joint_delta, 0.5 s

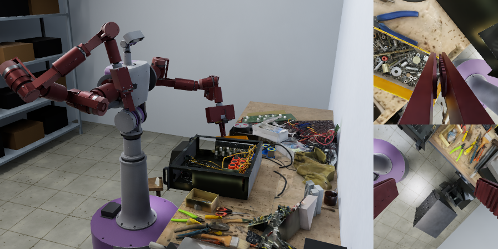R joints 80 26 -27 -108 125 113 2, 262 -470 413, 26 -1 -97, 64 -75 18, 92. L joints 10 63 -12 -106 -73 81 -36, 500 137 100, 24 -27 -93, -67 -74 4, 3. Camera 946 -1676 835, -32 88 -34, 94 34 0

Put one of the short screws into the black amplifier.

R500500500500500500500499 L423632479623431522488497
